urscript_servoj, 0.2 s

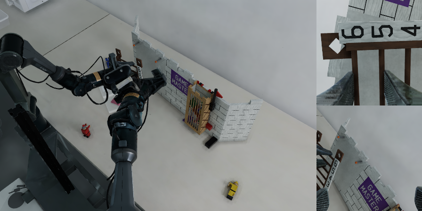R joints 48 65 -60 -30 24 0, 278 -62 377, 78 54 -32, 62 -58 53, 100. L joints -34 93 -29 -23 -55 85, 383 138 199, 97 -24 -11, -17 -23 -96, 34. Camera -108 -512 1010, 43 43 -79, 70 -71 -1
servoj([0.8428, 1.1388, -1.0476, -0.5264, 0.4171, -0.0049]) # right
rq_move(0) # right
servoj([-0.5893, 1.6312, -0.5100, -0.4016, -0.9522, 1.4919]) # left
rq_move(169) # left

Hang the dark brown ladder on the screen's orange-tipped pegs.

servoj([-0.6336, 1.7619, -0.6104, -0.4514, -1.0364, 1.7486]) # left
rq_move(255) # left
